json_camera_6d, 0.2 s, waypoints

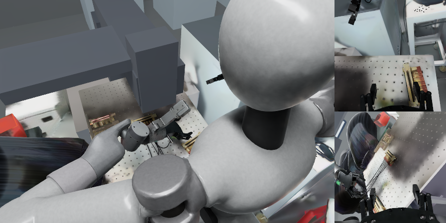R 195 -136 1003, -93 38 4, 1 -7 100, 70. L 62 59 877, 64 -8 77, 55 74 -38, 69. Camera 816, 0 -65 -76
{"right": {"position": [0.195, -0.136, 1.003], "rotation": [-0.377, -0.924, -0.061, 0.014, -0.072, 0.997], "gripper": 0.070}, "left": {"position": [0.062, 0.059, 0.877], "rotation": [0.538, -0.666, -0.517, 0.552, 0.742, -0.382], "gripper": 0.069}}

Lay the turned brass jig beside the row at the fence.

{"right": {"position": [0.195, -0.136, 1.003], "rotation": [-0.377, -0.924, -0.061, 0.014, -0.072, 0.997], "gripper": 0.070}, "left": {"position": [0.106, 0.061, 0.866], "rotation": [0.408, -0.768, -0.494, 0.597, 0.634, -0.493], "gripper": 0.070}}
